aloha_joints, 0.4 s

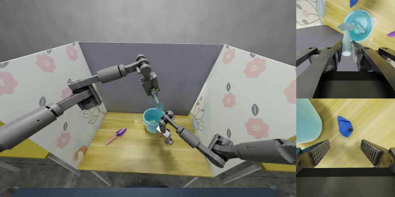R joints -63 106 65 -84 -5 100 88, 455 -144 124, 21 -19 -96, -71 -71 -2, 72. L joints -4 98 -35 -55 -62 81 84, 627 -53 444, 35 -26 -90, -29 88 -37, 21. Torso joints 257. Base. Camera 59 -2 877, 77 -1 -63, 0 -100 1
[-0.070, 1.712, -0.606, -0.956, -1.080, 1.419, 1.473, 0.26, -1.106, 1.847, 1.133, -1.467, -0.081, 1.751, 1.543, 0.89, 0.257, 0.000, 0.000, 0.000]

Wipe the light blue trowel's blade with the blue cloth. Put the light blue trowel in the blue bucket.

[-0.148, 1.756, -0.587, -0.799, -1.134, 1.397, 1.625, 0.00, -1.106, 1.847, 1.133, -1.467, -0.081, 1.751, 1.543, 0.93, 0.257, 0.000, 0.000, -0.001]
